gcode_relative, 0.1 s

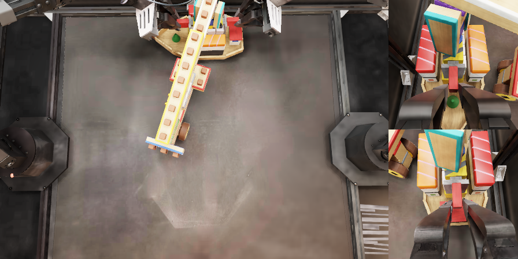R 335 -104 109, -2 71 -71, 100 2 0, 11. L 331 56 112, 2 -71 -71, -100 -2 0, 11. Camera -29 15 697, 13 0 -99, -1 -100 0

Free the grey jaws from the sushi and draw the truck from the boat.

T1 G91 G1 X0.0 Y-1.9 Z0.5 A0.0 B0.0 C0.0 S4.8
T2 G91 G1 X-0.8 Y1.9 Z0.5 A0.0 B0.0 C0.0 S4.0
